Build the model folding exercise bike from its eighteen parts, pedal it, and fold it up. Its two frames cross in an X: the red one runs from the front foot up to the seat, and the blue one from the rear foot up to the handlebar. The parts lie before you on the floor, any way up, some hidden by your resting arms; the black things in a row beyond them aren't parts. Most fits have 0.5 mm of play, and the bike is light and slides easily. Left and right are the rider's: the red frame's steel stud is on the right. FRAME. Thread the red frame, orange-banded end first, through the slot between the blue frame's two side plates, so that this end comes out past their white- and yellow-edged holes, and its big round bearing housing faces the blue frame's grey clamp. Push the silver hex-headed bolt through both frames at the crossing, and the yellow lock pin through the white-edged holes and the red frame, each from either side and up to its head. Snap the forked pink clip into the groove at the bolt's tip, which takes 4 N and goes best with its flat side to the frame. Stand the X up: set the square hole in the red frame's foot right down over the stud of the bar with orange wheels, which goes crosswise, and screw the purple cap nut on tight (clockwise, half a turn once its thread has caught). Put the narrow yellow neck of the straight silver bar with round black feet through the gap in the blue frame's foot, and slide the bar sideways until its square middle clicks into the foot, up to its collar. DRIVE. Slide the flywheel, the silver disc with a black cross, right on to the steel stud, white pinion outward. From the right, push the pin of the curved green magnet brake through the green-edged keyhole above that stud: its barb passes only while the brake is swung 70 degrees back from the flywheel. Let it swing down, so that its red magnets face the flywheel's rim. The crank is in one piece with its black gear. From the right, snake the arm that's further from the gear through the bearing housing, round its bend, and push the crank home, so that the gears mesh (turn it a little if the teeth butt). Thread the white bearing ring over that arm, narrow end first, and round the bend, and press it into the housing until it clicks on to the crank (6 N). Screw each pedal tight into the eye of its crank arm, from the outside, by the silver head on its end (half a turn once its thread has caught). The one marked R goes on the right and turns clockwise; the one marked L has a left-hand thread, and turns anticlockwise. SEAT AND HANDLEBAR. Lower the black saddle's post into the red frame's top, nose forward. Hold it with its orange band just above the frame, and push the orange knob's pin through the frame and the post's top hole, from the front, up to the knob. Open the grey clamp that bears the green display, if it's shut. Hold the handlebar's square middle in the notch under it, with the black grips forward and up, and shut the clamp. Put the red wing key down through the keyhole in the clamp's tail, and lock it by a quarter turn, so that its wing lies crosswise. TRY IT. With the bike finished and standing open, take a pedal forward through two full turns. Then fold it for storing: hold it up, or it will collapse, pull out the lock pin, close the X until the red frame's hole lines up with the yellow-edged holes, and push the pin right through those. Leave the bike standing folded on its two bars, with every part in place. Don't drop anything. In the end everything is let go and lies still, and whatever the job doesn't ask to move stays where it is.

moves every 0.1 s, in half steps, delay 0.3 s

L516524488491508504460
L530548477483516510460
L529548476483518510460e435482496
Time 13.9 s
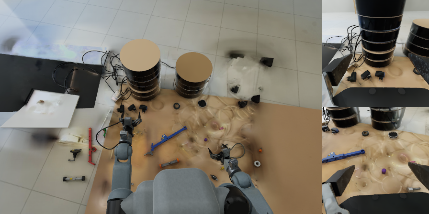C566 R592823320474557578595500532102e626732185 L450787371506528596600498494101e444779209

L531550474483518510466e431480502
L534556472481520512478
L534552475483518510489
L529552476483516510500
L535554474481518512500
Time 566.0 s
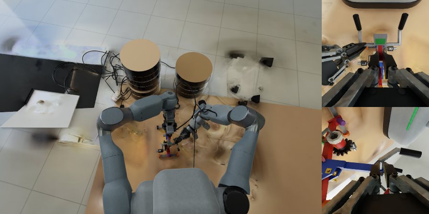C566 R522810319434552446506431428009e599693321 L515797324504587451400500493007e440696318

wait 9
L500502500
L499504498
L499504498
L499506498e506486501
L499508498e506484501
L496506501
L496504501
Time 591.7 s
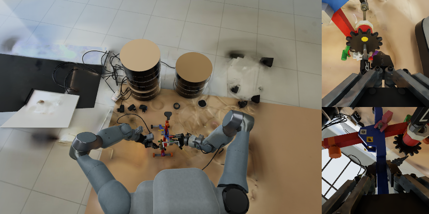C566 R509823333411537525504562422019e594706322 L495841319573564477508458410003e403721294

R505514486496500495490 L485484504
R499514486498500494490 L494494502
R495516486498500491490
R492516486497502490490
R489514486497502490490
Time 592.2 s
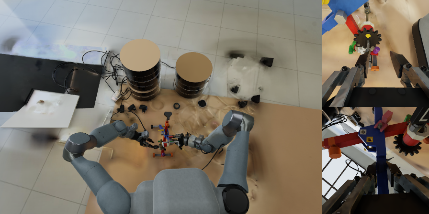C566 R509823333411538525504562422019e593706322 L488835321573564477508458409039e399716292

R489514486497502490490
R489516486497502490490
R486516485497502490490
R488514487497502490490e503498500
R490514487497502490490e509500498
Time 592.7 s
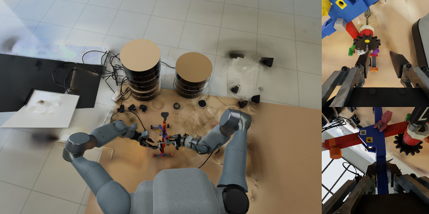C566 R504824333414543528506561421019e590704323 L488835321573564477508458409039e399716292

R496512491497504492490
R497510492498504494490
R495512494500504493490
R498512494498502494490
R499512496498502494490
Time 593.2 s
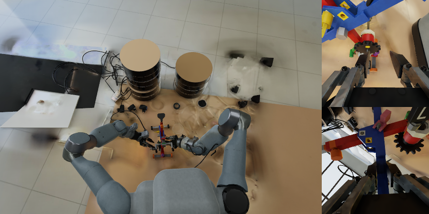C566 R500826331417548529507560421018e589703324 L488835321573564477507458409039e399716292

R499512496498502494490e510504497
R502512496498502494490e512506496
R506512495
R508512497
R509512496
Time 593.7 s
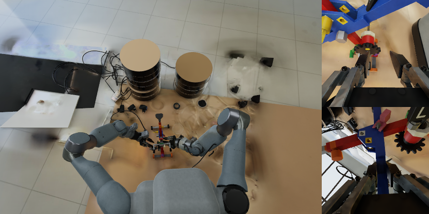C566 R498826331419550530508560421018e588703324 L488835321573564477507458409039e399716292

R509512496
R509512496
R509512496
R508512497
R508512497
R509512496
R509512496
R508512497
R508512497
R508514494 L494510495517500502500
R510514493496500498490 L487520490532500503500
R510516493 L486520481534500502500
R510516490497498500490 L489520478534500502500
R510516490 L489520478534500502500
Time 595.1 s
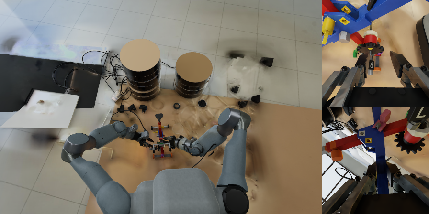C566 R497826331419551530508560421018e589703324 L487836322572567483508467406039e397715290

R511516492 L486522475534500502500
R511516492 L488522477534500502500
R511516492 L488522477534500502500
R511516492 L488524477536500501500e480520457
R511516492 L485524476534498502500e484526459
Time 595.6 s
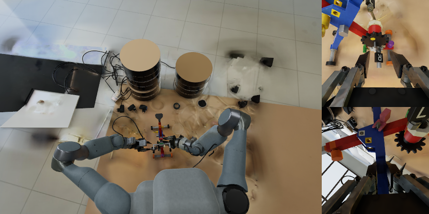C566 R497826331418549530508560420018e589704324 L482841320570571507508502400039e389714280

R511516492 L483526478533498500500
R511516492 L486524481534498502500
R511516492 L482530479535498504500
R511516492 L482532479535498504500
R511516492 L494534489520498503500
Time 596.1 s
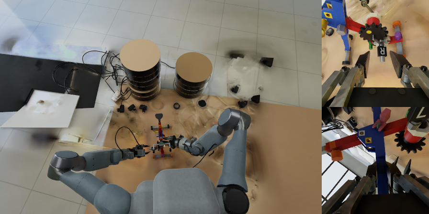C566 R497826331418549530508560420018e589704324 L479846317569565531507536407039e386719272

R511516492 L509530498
R511516492 L512520513504500502500
R511516492e510508497 L507516512
R511516492e510510497 L506516505503500500500
R508516491 L506514508
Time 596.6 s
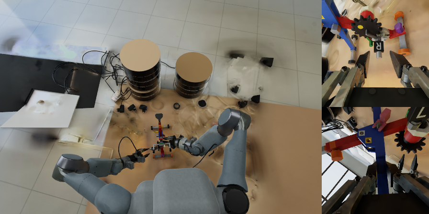C566 R497826331418549530508560420018e589704324 L479852315568559543507554416039e388726271

R508516491 L508512507503500500500
R508516491 L508512507
R508516491 L506512505
R508516491 L501508504
R510516490 L497504502
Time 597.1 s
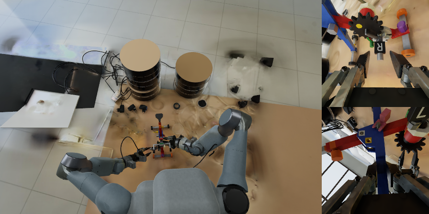C566 R498826331418549530507560420018e590704323 L481855317568558545507556417039e390730273

R510516490
R508516491
R508516491
R510516490
R510516490
R508516491
R508516491
R511516492
R510516490
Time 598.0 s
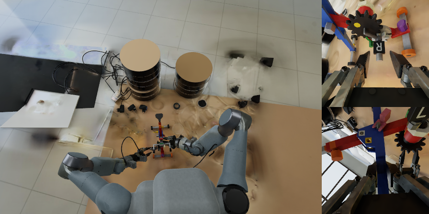C566 R498826331418549530507560420018e590704323 L481856317568558545507556418039e392731273

R508516491
R508516491
R510516490 L509506506
R510516490 L516514511498502497500
R508516491 L513510508
R508516491 L506510508
R510516490 L509510506496500498500
R510516490 L512510506
R508516491 L508508507
R508516491 L508508504
